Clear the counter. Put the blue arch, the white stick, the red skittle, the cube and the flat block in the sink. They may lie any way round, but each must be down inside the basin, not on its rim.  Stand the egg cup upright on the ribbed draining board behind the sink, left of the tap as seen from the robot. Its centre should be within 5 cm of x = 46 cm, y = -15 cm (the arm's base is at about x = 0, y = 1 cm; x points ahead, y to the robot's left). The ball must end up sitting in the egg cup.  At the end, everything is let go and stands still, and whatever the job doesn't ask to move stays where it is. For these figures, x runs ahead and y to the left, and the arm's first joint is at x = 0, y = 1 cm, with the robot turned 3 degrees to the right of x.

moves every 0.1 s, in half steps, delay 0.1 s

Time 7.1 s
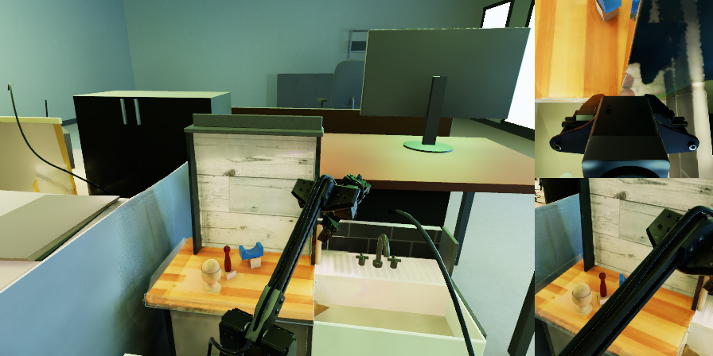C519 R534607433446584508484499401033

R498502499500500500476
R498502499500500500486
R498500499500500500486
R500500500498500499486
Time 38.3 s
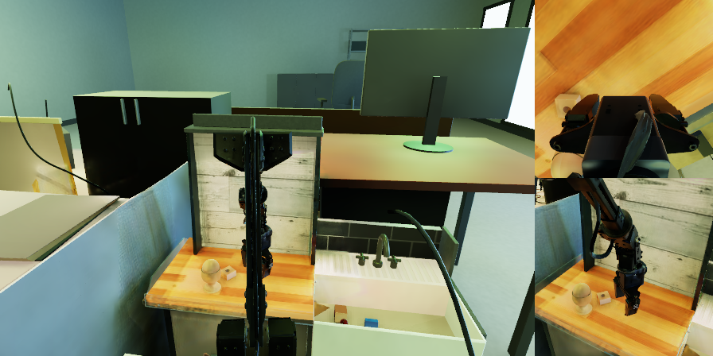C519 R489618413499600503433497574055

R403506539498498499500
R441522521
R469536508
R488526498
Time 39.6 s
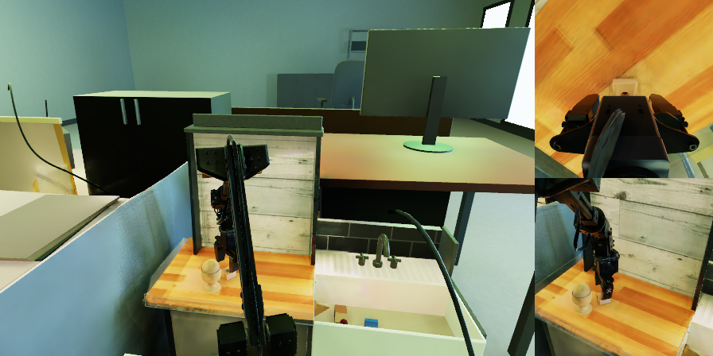C519 R473621421499600500434499575055

hold
R501516498
R503532499
R501536496
R501530496
R501516498
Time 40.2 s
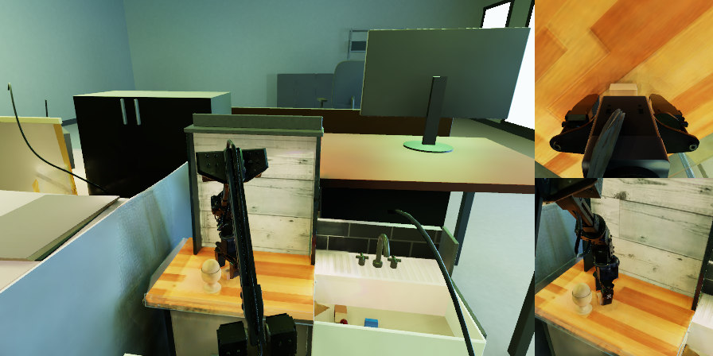C519 R473626420500600499434500575055

R500508500
hold
hold
hold
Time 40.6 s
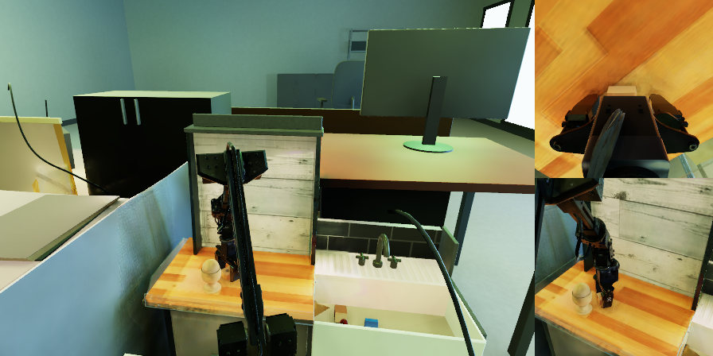C519 R473628420500600499434501575055

hold
R500500500501500498460
R500500500501500498460
R500500500500500500460
R500500500500500500472
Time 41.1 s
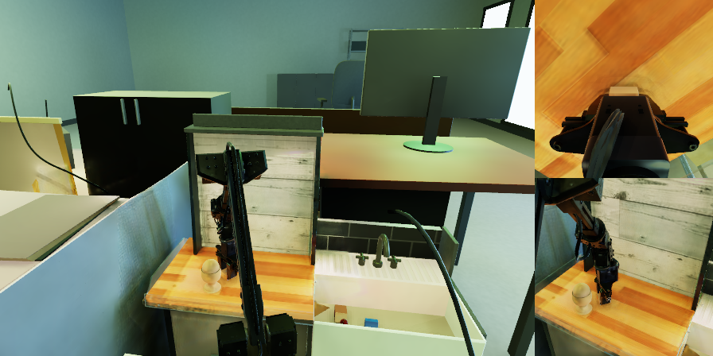C519 R473628420500600499434501575029

R500500500500500500472
R500500500500500500472
R501482496
R501464496
R528462493
R557462489502498501490
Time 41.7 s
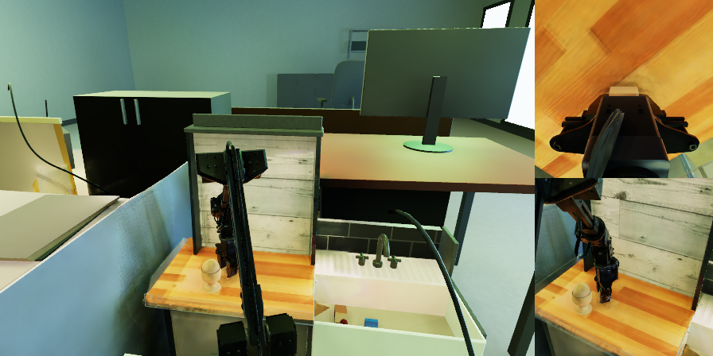C519 R473626420500600500434500575029

R597476474500486500490
R637488465500482500490
R656492460500478500490
R661492457502472501490
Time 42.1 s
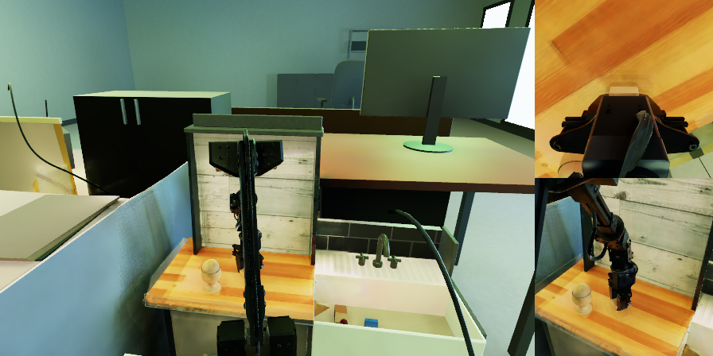C519 R490623413501600498422502562029

R660492455502470501490
R660492453502470501490
R657506451502472501490
R655520449502476501490
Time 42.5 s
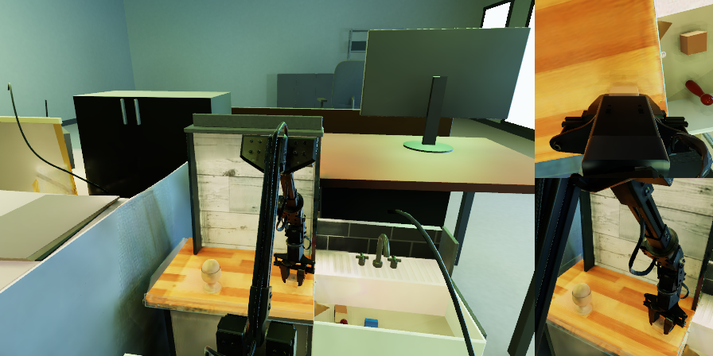C519 R518623406501600499406501534029

R633556451499482502490
R611588454497486501490
R566602465497494503490
R535600475
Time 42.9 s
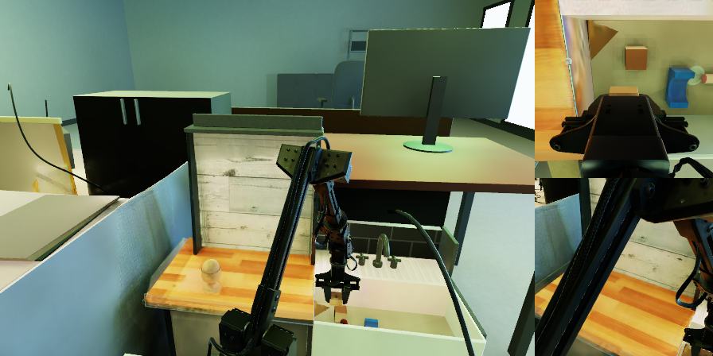C519 R541633399502600501401502516029

R514576486
R503558491
R503538492
R502528494
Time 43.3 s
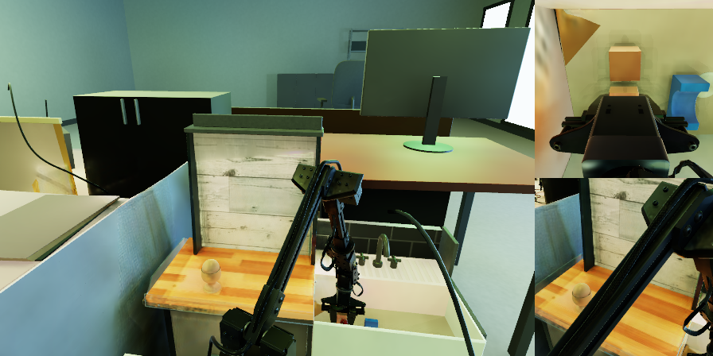C519 R543647397501600499401501516029

R505514498
R505504498
R505498498
R505500498
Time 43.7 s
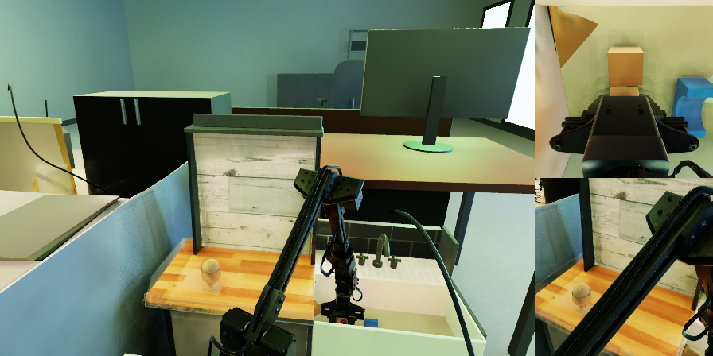C519 R543650397501600499401501516029

R505498498
R505498498
R505500498
hold
hold
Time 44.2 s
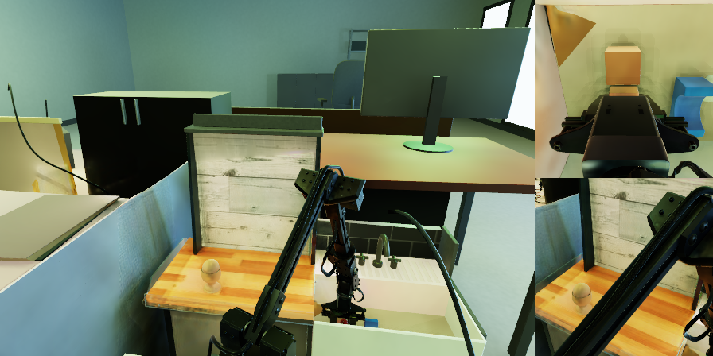C519 R544650397500600499401501517029

hold
hold
R500498500500498500528
R500498500500498500528
R498484499500500500522
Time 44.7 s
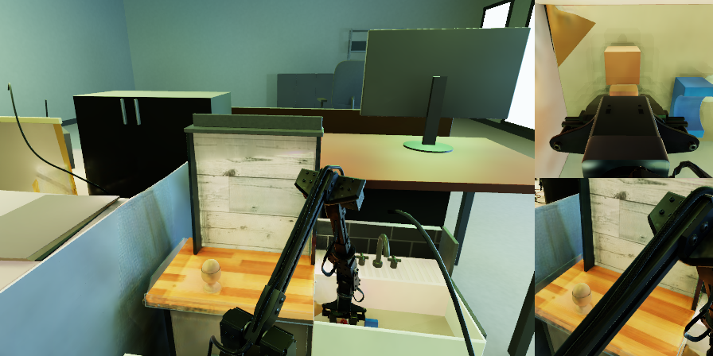C519 R544650397500600499401500516041

R497468497500500500505
R492444499
R487420506
R471394510501492498500
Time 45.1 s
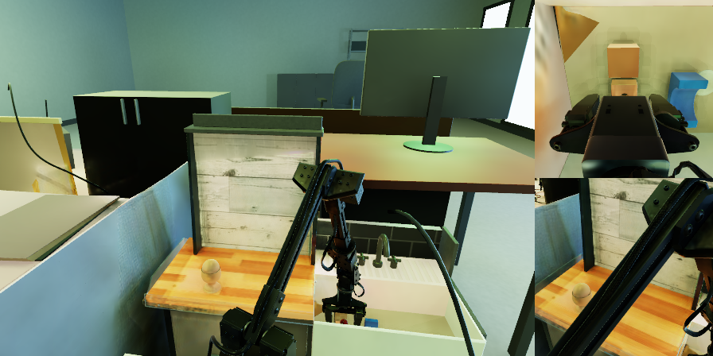C519 R543644397501600500401501516055

R455378511501484498500
R421386518503476499500
R394400522503466497500
R370426522501460498500
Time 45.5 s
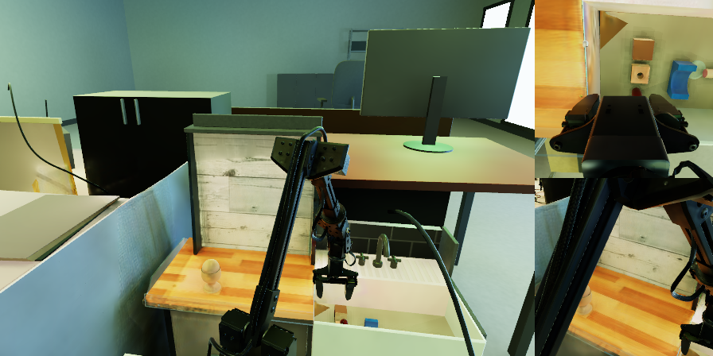C519 R534624398500600500400500508055

R359444523503456499500
R351456522501452498500
R349458521499452497500
R347458520501452498500
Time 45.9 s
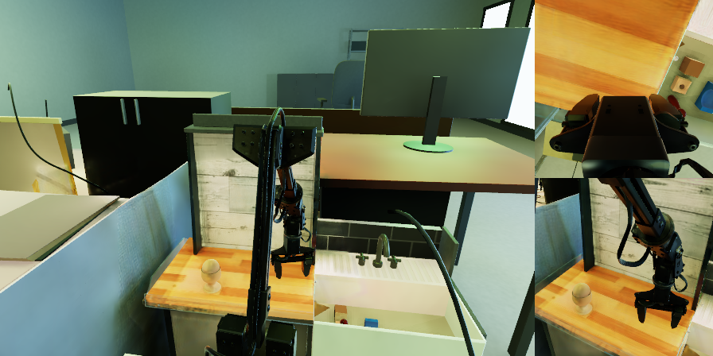C519 R510614402499600501402499482055

R349460517501454498500
R351462515501460498500
R352468514501466498500
R371476510503474497500
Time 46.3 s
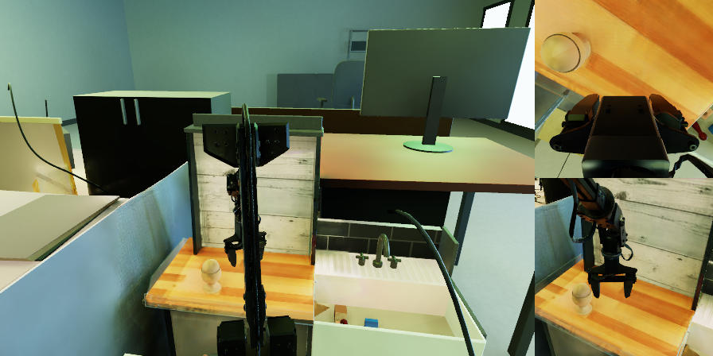C519 R483606405499600500409499459055

R390486504501480496500
R433510497499488497500
R465532496499494497500
R488526493
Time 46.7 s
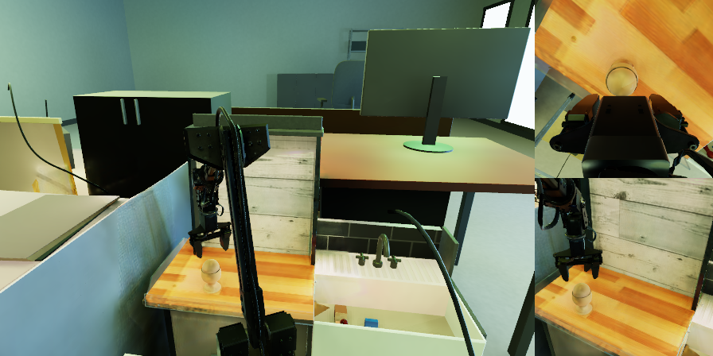C519 R466604407498600502413500450055

R496512494
R498504495
R497504497
R495502496
